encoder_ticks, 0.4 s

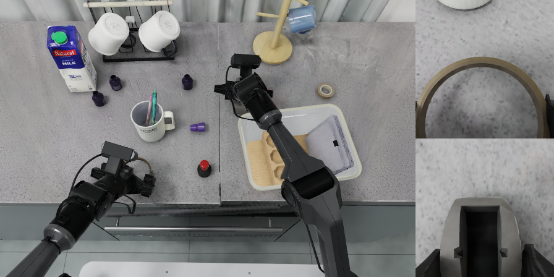R joints 24 134 -126 -20 56 39, 551 -92 36, 56 -1 -83, -6 -100 -3, 50. L joints -25 69 -40 3 27 -10, 284 193 49, 56 -18 -81, -29 -96 1, 79. Camera -3 8 849, 44 0 -90, 1 -100 1
2318,3575,617,1825,2682,2495,50,1768,2838,1596,2077,2351,1936,79

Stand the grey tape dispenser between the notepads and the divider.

2318,3575,617,1825,2682,2495,46,1769,2893,1618,2074,2323,1945,74
